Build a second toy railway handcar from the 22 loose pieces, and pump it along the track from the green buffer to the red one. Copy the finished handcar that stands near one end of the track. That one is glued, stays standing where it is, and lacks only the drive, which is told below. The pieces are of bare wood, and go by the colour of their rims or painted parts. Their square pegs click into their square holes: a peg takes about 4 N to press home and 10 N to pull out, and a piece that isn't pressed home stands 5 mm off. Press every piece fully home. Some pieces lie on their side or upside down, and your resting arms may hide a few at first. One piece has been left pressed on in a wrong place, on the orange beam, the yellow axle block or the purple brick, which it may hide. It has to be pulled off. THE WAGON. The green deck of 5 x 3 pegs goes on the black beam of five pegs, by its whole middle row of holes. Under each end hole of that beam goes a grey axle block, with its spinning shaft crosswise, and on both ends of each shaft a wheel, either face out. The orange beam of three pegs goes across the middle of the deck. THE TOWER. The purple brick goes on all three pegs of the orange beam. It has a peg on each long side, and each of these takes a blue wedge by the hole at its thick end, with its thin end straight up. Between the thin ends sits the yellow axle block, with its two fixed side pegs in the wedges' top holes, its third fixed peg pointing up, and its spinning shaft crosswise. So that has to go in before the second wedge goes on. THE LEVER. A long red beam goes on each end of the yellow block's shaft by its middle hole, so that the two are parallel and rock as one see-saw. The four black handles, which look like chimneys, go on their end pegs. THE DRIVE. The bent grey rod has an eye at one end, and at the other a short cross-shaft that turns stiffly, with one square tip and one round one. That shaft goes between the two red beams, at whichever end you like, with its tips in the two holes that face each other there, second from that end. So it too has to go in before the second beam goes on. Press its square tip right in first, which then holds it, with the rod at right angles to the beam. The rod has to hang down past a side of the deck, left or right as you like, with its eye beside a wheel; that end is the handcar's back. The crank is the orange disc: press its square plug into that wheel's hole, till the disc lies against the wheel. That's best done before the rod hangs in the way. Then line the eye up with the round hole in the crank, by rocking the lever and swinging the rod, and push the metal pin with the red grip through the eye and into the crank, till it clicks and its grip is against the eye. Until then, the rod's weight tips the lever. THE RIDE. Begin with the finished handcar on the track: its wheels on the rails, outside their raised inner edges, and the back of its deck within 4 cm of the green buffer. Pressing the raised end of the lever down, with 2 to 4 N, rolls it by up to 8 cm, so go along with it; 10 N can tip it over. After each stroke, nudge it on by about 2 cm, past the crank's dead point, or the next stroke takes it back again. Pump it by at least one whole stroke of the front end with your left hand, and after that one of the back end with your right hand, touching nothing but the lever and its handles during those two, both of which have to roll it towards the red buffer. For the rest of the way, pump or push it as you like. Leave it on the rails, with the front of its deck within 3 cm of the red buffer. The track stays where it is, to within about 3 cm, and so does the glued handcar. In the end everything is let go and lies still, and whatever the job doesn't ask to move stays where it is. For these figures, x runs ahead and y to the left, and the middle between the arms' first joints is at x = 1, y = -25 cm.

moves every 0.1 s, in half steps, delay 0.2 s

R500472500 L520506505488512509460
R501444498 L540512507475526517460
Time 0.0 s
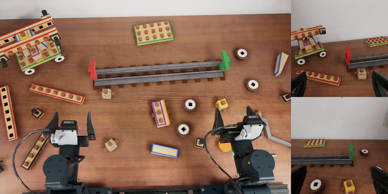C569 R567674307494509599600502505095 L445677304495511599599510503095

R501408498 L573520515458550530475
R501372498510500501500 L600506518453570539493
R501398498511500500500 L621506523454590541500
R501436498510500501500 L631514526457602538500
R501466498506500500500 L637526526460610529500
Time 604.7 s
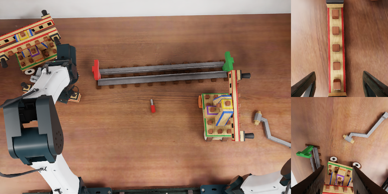C569 R624668306485597521499522402040 L417711337452587511518498598068

R513646432483540554500 L499502496
R496648444487534549500 L501502498
R472628465491524537500
R463610479495518528500
R460578494498514518500
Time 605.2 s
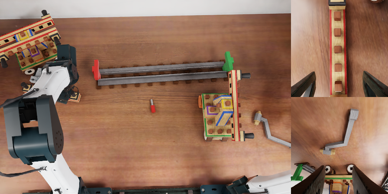C569 R629699292458590515470502405040 L416711337451587510518498598068

R463560502498510512500
R473534503499510508500
R480516502500508506500
R485506501500506506500
R489504502501504504500
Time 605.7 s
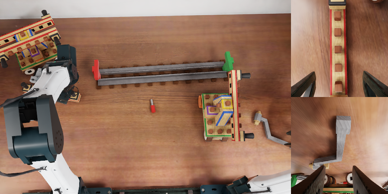C569 R625710291454587515466499406040 L416711337451587510518499598068

R489504502
R490506503
R491504501
R496500501
R497500501
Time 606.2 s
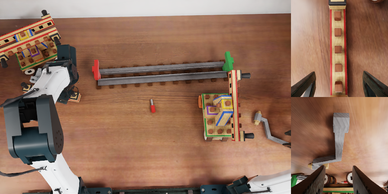C569 R624710291453587516465498406040 L416711337451587510518499598068

hold
hold
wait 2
R493512502500500500509 L493512502
R485524505500498500509 L484524503
R484520503499500502505 L485524499
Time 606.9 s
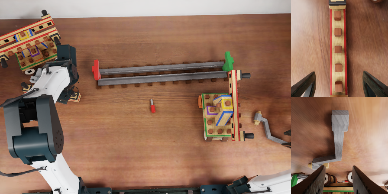C569 R623711291453587517465499407045 L416711337452587510517499598068

R484518503 L489528494
R489520502 L492528493
R488520504 L493532491496504501500
R489516502 L494528487494504500500
R489516502 L496526488494504500500
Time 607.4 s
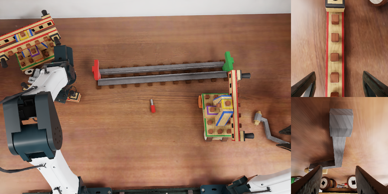C569 R621715292453587517465499406049 L413715339451587511516496599068

R491518501 L495524490496504501500
R491518501 L495524490496504501500
R491516501 L496524488494504500500
R491514501 L496524488494504500500
R494510500 L498520489494504500500
